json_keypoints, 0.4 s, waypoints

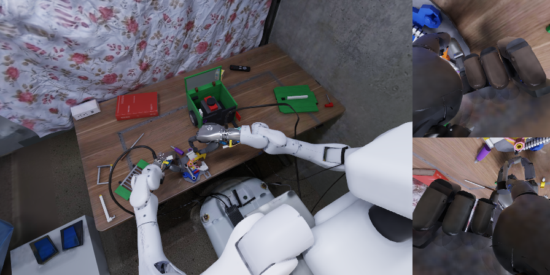R 423 195 158, 16 37 -92, -87 -38 -30, 18, tips -60 -148 230, -61 -177 229, -25 -142 141, -5 -144 132, 11 -151 128. L 420 278 35, -32 -27 -91, 94 1 -34, 0, tips -62 159 209, -64 169 214, -35 149 126, -22 154 116, -3 163 109. Camera 30 341 963, 46 -23 -86, -45 -89 0
{"right": {"points": [404.7, 150.7, 267.5, 439.9, 202.3, 163.3, 406.9, 187.8, 151.8], "thumb": [-59.7, -147.9, 229.8], "index": [-60.6, -176.8, 228.9], "middle": [-25.0, -142.1, 141.5], "ring": [-5.2, -143.6, 131.6], "little": [11.1, -150.9, 128.0]}, "left": {"points": [458.5, 309.8, 143.8, 429.3, 277.9, 31.4, 410.5, 277.6, 38.2], "thumb": [-62.0, 159.0, 209.2], "index": [-64.0, 169.0, 213.8], "middle": [-34.9, 149.4, 125.5], "ring": [-21.6, 153.7, 116.2], "little": [-2.6, 162.6, 108.5]}}

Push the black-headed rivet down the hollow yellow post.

{"right": {"points": [396.1, 185.5, 234.2, 424.2, 231.3, 126.5, 406.3, 224.4, 120.7], "thumb": [-59.8, -147.7, 229.9], "index": [-60.6, -176.9, 228.9], "little": [11.0, -151.0, 127.9]}, "left": {"points": [458.6, 310.5, 144.2, 429.3, 279.1, 31.7, 410.4, 278.8, 38.4], "thumb": [-62.0, 158.9, 209.3], "index": [-63.9, 169.0, 213.8]}}
